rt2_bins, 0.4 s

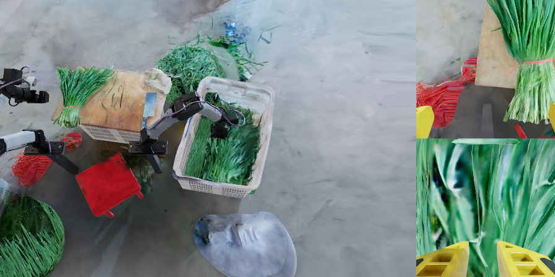R 113 -676 262, -2 -2 -100, -18 -98 2, 23. L 192 270 564, 41 -1 -91, -1 -100 0, 94. Camera -612 -613 1703, 45 0 -89, 0 -100 0

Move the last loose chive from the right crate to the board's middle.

0 128 129 128 128 127 128 189 128 128 128 128 128 128 1
